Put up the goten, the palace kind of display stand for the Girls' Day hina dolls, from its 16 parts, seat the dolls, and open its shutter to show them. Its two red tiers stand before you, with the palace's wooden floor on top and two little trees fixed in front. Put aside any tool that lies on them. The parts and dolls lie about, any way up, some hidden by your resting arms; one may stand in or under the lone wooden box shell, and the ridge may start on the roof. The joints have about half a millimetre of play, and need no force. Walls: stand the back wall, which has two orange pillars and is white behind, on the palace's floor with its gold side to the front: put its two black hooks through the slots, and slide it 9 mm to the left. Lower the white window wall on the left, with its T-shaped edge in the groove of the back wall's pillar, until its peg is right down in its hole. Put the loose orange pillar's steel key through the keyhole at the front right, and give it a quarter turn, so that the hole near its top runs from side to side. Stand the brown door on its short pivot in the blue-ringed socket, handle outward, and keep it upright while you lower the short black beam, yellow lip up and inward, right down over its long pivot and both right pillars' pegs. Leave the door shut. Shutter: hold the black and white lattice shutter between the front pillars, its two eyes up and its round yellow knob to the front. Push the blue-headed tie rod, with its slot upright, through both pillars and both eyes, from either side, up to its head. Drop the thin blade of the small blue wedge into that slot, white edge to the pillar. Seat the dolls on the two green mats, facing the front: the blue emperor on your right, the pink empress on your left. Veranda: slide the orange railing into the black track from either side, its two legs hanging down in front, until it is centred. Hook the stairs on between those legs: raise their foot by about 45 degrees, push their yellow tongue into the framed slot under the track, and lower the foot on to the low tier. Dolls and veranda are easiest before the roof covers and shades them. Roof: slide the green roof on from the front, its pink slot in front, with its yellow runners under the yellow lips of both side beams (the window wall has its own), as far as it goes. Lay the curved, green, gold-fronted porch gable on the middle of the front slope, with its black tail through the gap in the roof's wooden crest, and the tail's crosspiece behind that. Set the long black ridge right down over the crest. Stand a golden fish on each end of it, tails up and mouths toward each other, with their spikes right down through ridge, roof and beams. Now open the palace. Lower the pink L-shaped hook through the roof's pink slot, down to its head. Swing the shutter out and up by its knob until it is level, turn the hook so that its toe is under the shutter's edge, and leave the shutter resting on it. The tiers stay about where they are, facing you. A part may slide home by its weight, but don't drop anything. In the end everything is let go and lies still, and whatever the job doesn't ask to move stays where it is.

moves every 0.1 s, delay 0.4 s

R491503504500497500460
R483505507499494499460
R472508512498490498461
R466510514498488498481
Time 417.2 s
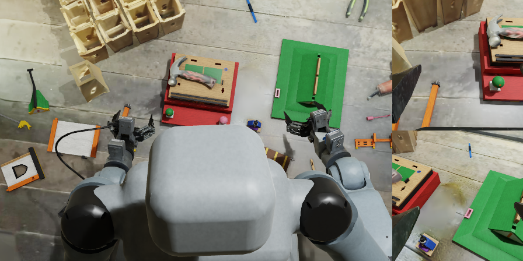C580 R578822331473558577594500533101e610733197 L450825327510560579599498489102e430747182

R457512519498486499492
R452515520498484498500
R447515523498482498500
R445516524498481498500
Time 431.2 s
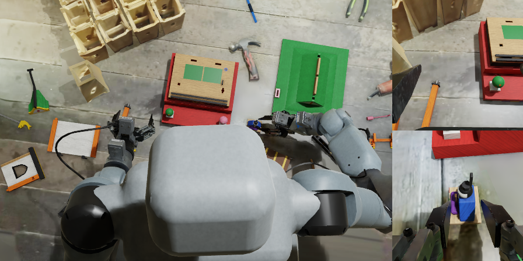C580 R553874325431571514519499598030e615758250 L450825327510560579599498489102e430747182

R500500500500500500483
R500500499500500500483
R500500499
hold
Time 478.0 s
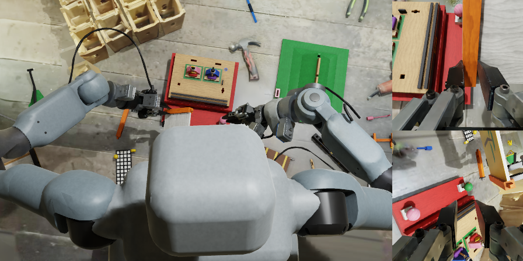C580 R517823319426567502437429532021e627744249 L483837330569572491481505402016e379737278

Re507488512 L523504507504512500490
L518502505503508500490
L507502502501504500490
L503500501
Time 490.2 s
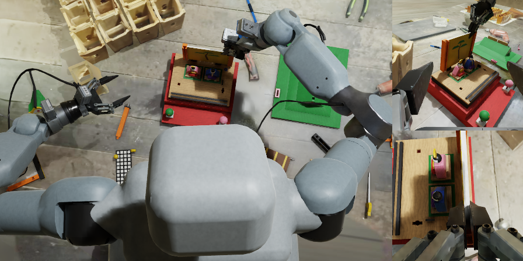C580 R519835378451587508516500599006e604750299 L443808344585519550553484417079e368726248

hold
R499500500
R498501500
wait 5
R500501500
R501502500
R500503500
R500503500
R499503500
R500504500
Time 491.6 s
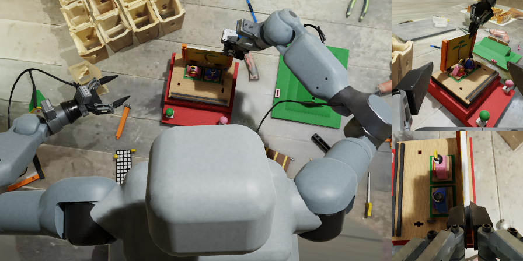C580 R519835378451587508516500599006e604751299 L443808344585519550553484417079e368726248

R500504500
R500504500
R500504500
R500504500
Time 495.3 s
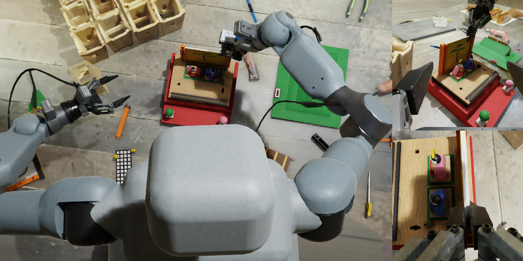C580 R517838378451587508516500599006e602752299 L443808344585519550553484417079e368726248

R501500500500500500514
R501500500500500500511
R500500500500500500509
hold
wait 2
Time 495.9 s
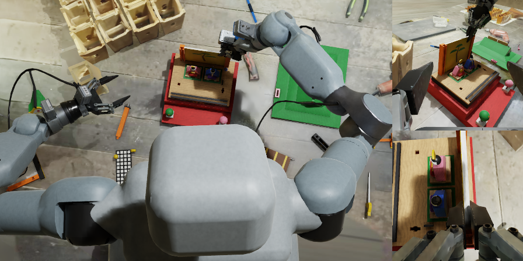C580 R517839378451587508516500599015e602752299 L443808344585519550553484417079e368726248

hold
R501489500 L492506501499496500460
R503479500 L485513502498492501460
R505468499501501503540 L475522501497487502460
R506463498501501504540 L470527500496484503479
R518467489502503509540 L462534495494481504491e502501481
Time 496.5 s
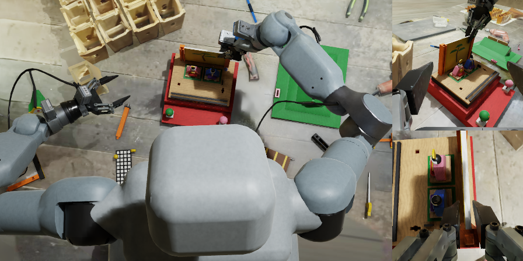C580 R517837377451587507516501599016e604751299 L442810344583519553556483419060e368726248

R525471482503504514535 L457536492494479504500e503504477
R536482476503506516523 L453537486494477504500
R535484475504507519512 L451537481494477504500
R540488472504508519500 L453536473494478503500
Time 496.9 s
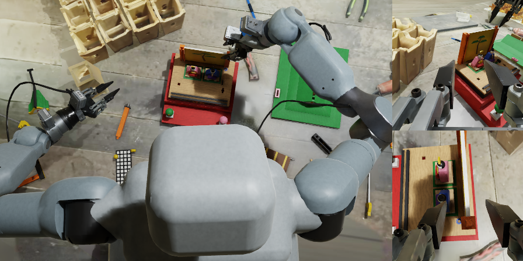C580 R520825376445583510518500598057e611748292 L431819345569525568572482433031e368726244

R542489472504508519500 L455535467494479503500e509508471
R542489472504508520500 L458534460494481503500e512510465
R544490472503508520500 L456530459495481503500
R543492473503508518500 L457528457496482504500
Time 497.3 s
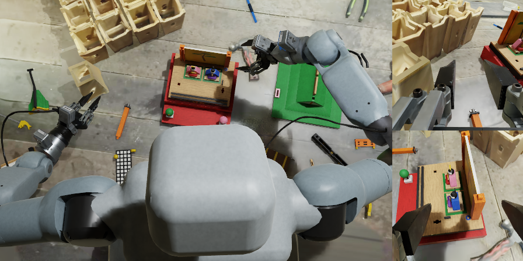C580 R535818367427565520527501596080e624744273 L411833339542533584591482461031e370727236

R541493475503507516500 L461527454496483503500
R535495478502506514500 L463526451496484503500
R531496482502505512500 L461523451496484503500
R523497487501504509500 L462522449496484503500
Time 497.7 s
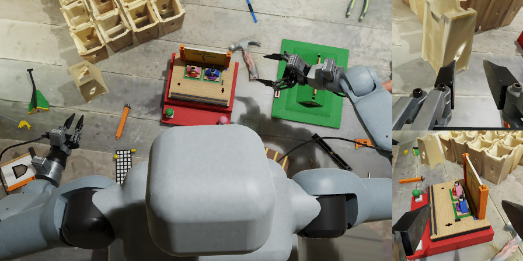C580 R550811356414539532537504593080e631737256 L394845324517540590598485488031e374730224

R517498491501503507500e495509487 L463521448496485503500
R508498495501502504500e494509490 L465520447496486503500
R504499500 L465519447497486503500e532511469
R501498501 L469517451497487503500e532511472
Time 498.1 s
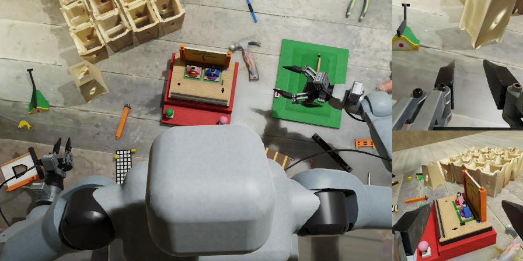C580 R562809348411522539542509590080e631736249 L381855304496545589599487511031e383735210

L472516453497488503500
L473516472498491502500
L475519486498493502500
Re496506496 L479516498499495502500e523521498
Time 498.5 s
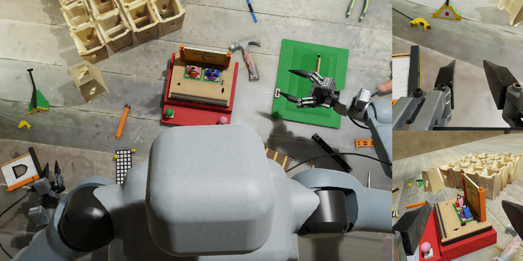C580 R564809347411519541543510590080e630738246 L369863284478549584595491530031e393739200

Re495507495 L484513499499496501500e526520496
L487506497499497501500
L491500500
L497500500
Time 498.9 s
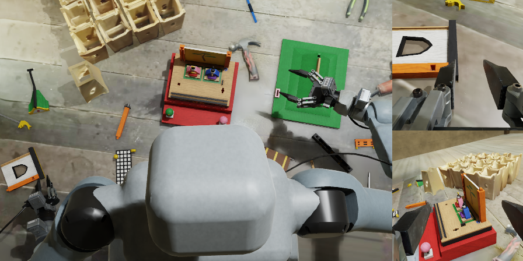C580 R564808347411519541543510590080e630738246 L361870277470551581592494538031e400744197

L497500500
L497499500
L498499500
L498499501
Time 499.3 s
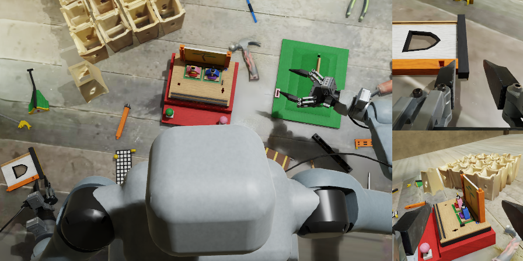C580 R564808347411519541543510590080e629739245 L358872276467551579591495541031e405748196

L498500501
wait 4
L497501502
L496502504500499501500
L495502506e512510500
L498502504e516510498
L495501503
L494502504501499501500
L495503506e510511504
L497503503e513510501
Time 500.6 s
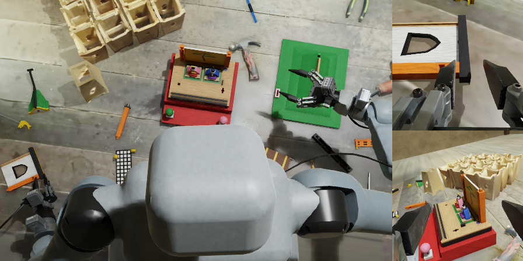C580 R564808347411519541543510590080e629739245 L357873278467551579591496541031e407750197

L495502503
L495503504
L497503505
L498503505e509508503
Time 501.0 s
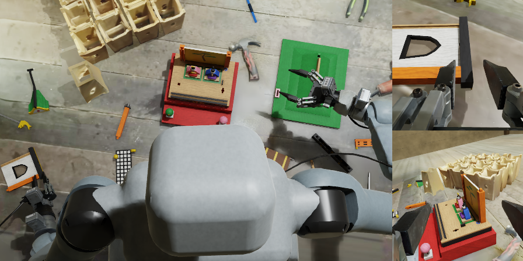C580 R564808347411519541543510590080e629739245 L356874280466550579591496541031e411753197

L498504505e511510503
L496502505
L495503505
L497504505
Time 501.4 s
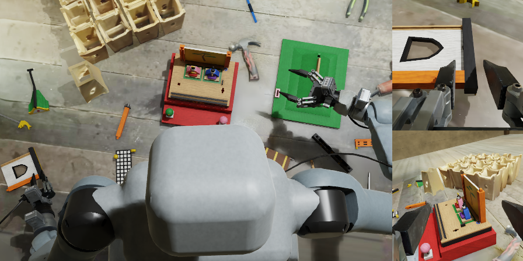C580 R564808347411519541543510590080e629739245 L355875282467551579591496541031e412756199

L498504504
L499502502500500501469e507505502
L501501501500500501469e507504500
L499500499500499500480
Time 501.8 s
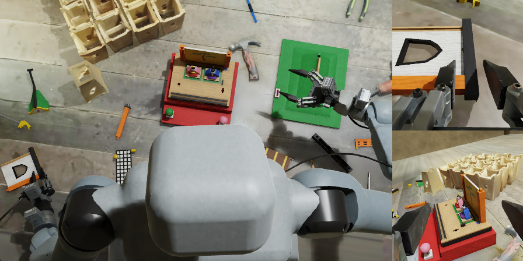C580 R564808347411519541543510590080e629739245 L353876284465550579591496542031e415758200

L499500499500499500487
L500500499500500500487
L500500499500500500487
hold
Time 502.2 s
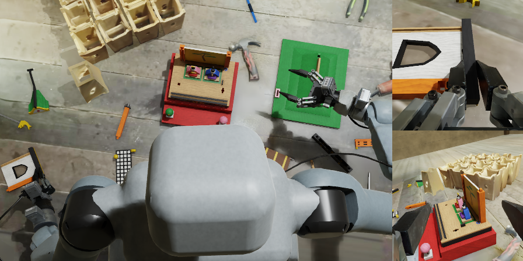C580 R564808347411519541543510590080e629739245 L353877285465550579591497542014e416759201

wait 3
L502492501500499499490
L504483502
L508471507502500498490
L511464510503500497490
L523458518504499493490e512477471
L536455527505499490490e516477471
L544452533506499488490
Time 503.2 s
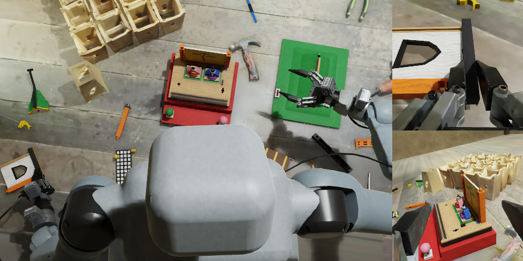C580 R564808347411519541543510590080e629739245 L355872284465551579590495543014e417755195

L545451533506499487490
L547452533507499487490
L548453533506500486490
L548454533506501485490
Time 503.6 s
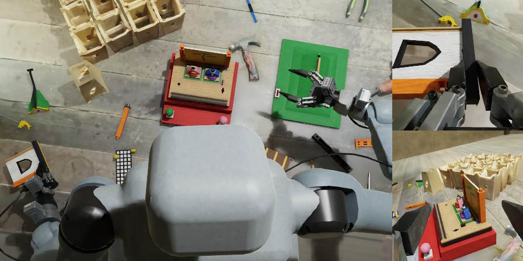C580 R564808347411519541543510590080e629739245 L369854293471552580587479545014e421745184

L547454534506501485490
L549457533506502485490
L550457533506503485490e496490496
L551460532505503483490e493493499
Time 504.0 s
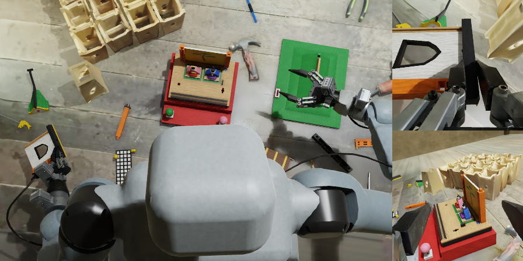C580 R564808347411519541543510590080e629739245 L385840303480551583581461544014e423739179

L553462533505504483490
L554463534506506483490
L555465535506506482490
L555467535506507482490
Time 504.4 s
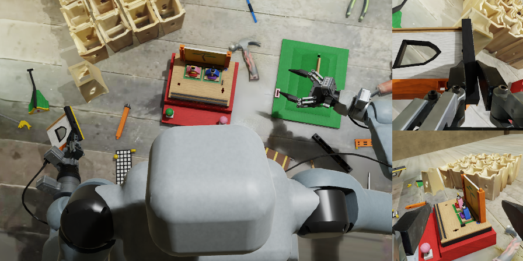C580 R564808347411519541543510590080e629739245 L404824315493549587570440539014e423736177

L556469535506508482490
L555471535506509481490
L557473536506510481490
L557476536507511481490
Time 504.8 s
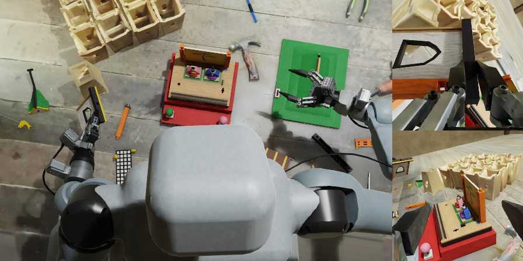C580 R564808347411519541543510590080e629739245 L425812328512543590555422530014e422739180

L557479535507512481490
L555482535506512482490
L556483535506513482490
L552486532506513483490
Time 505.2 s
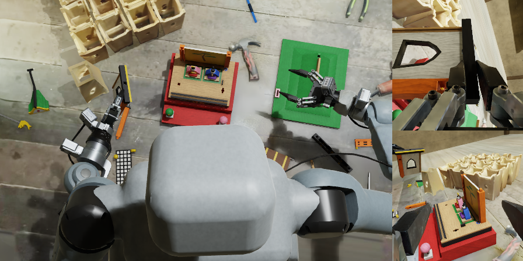C580 R564808347411519541543510590080e629739245 L451800343537527589531406515014e419751191

L546491530505512485490
L532504528503508490490
L521515528502505495490e492517541
L512518521501503497490e488510533
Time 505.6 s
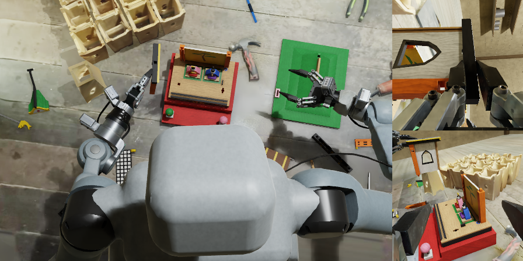C580 R564808347411519541543510590080e629739245 L472794356557508582509400504014e419764206

L509514515
L506508507
L503502503e497501506
Le496499503
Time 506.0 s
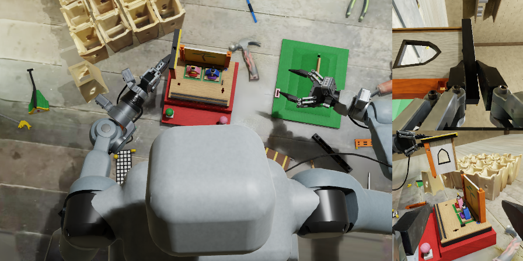C580 R564808347411519541543510590080e629739245 L480797365562501578501400500014e418770218

hold
L501498500
L501498501
hold
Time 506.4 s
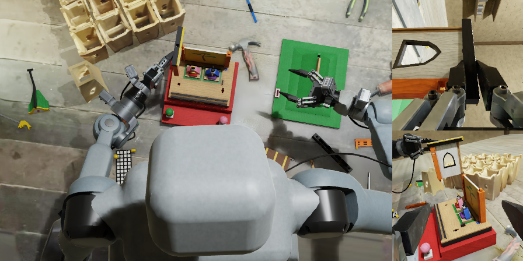C580 R564808347411519541543510590080e629739245 L481800367563501578501400501014e417771223

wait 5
L500501499
L499503498
L499503498
L500503498e494498502
Le494498502
hold
hold
